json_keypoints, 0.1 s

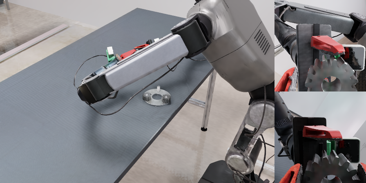R 314 58 222, 52 84 14, 65 -50 57, 42. L 329 73 220, -40 -85 33, -35 48 81, 56. Camera -337 1118 874, 43 -70 -57, -85 -53 0
{"right": {"points": [251.8, -43.0, 204.9, 294.2, 73.5, 204.1, 334.7, 42.5, 239.5]}, "left": {"points": [378.0, 175.6, 179.9, 316.1, 91.6, 250.4, 342.7, 55.1, 189.0]}}

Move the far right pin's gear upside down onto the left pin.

{"right": {"points": [251.8, -43.0, 204.7, 299.0, 69.8, 208.1, 329.8, 46.2, 235.1]}, "left": {"points": [373.8, 173.3, 181.1, 311.8, 88.5, 250.5, 338.6, 52.7, 189.0]}}
